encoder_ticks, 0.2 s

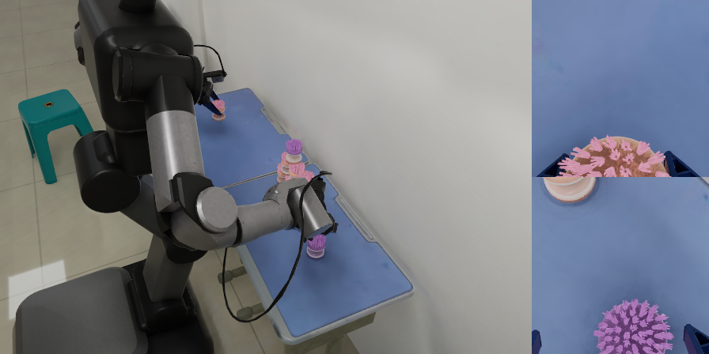R joints 8 -57 11 -101 102 -45 40, 315 -301 113, 39 43 -81, 74 -67 0, 75. L joints 19 50 5 -99 -107 -45 -46, 307 389 111, 51 -28 -82, -47 -88 1, 51. Camera -149 -959 997, 33 68 -66, 90 -44 0
2139,1403,2171,895,3214,1536,2503,75,2267,2615,2108,919,834,1532,1529,51

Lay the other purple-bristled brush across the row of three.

2167,1405,2151,949,3159,1551,2431,75,2274,2622,2114,903,829,1528,1519,38
